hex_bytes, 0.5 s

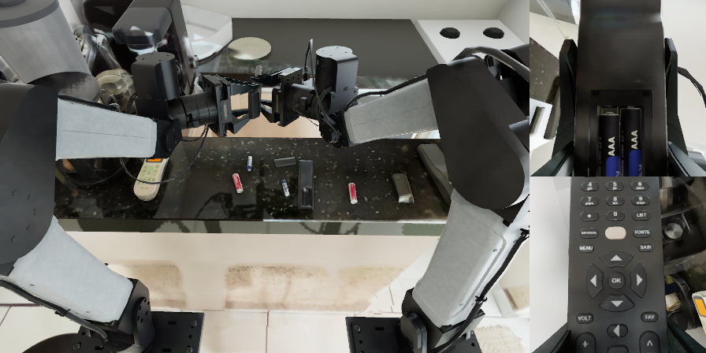R -19 361 521, -80 17 57, 0 96 -28, 48. L -27 346 470, 86 15 49, 1 -96 28, 48. Camera 550, -1 78 62, 100 1 0

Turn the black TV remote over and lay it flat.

7F88057FA800800800F498017FB8008008008003B9
